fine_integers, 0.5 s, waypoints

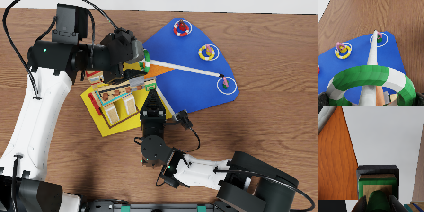R 313 37 199, 100 2 1, 1 -1 -100, 18. L 353 69 311, 24 -82 -51, -97 -16 -20, 60. Camera 15 40 893, 36 -3 -93, 0 -100 3
31251,3704,19939,-12143,11841,-12065,1766,35277,6924,31125,17180,-16394,11655,5993

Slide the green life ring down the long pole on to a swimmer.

31252,3703,19945,-12147,11838,-12068,1564,35407,6578,30079,16904,-16180,11346,1956
